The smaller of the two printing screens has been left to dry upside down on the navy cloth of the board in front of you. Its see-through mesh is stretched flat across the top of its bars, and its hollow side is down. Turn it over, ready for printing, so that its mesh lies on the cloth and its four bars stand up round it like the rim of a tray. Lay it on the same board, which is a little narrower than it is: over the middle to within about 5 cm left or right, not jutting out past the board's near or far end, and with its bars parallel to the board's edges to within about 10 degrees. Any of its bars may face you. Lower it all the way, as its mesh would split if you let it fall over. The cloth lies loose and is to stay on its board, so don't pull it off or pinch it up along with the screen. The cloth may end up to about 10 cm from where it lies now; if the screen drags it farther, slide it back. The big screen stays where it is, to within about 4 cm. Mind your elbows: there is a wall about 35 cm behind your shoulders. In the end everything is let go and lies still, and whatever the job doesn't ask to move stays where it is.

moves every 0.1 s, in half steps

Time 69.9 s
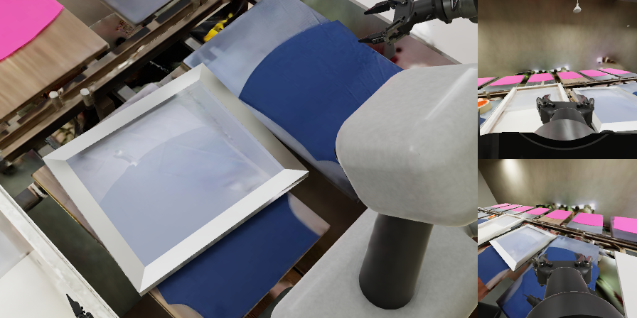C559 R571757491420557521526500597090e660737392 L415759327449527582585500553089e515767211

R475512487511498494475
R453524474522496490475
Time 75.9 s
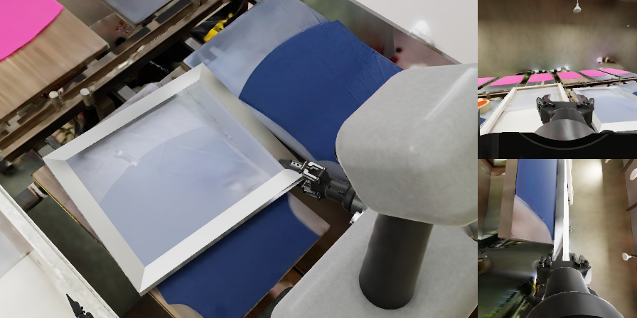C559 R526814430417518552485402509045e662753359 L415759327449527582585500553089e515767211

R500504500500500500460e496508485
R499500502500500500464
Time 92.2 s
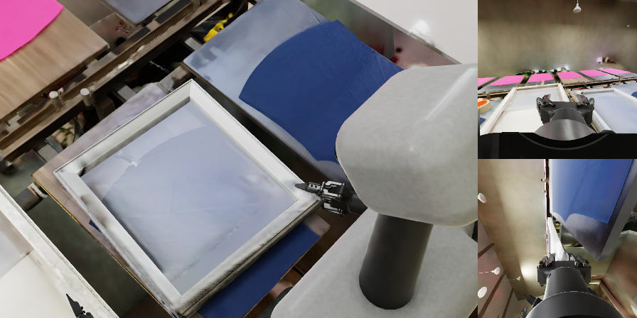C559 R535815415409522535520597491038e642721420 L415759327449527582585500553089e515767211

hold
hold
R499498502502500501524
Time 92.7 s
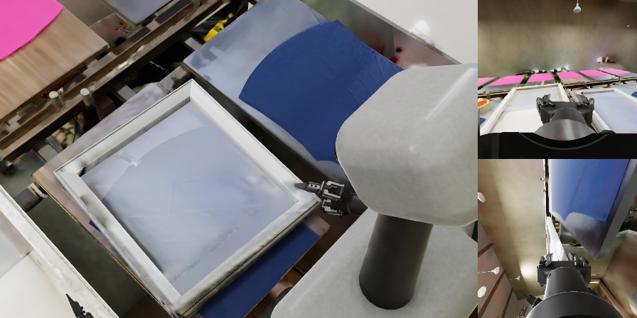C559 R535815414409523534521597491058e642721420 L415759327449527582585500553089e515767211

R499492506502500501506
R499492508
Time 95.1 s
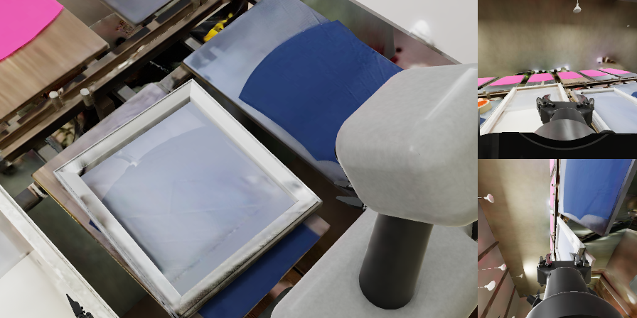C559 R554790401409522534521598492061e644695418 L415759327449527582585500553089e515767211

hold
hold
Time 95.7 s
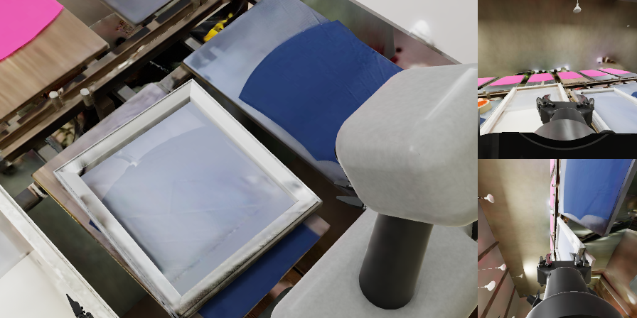C559 R554790401409522535521598492061e644695418 L415759327449527582585500553089e515767211

hold
hold
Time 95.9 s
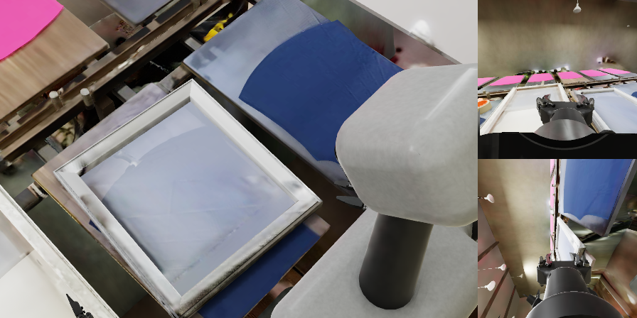C559 R554790401409522535521598492061e644695418 L415759327449527582585500553089e515767211

done
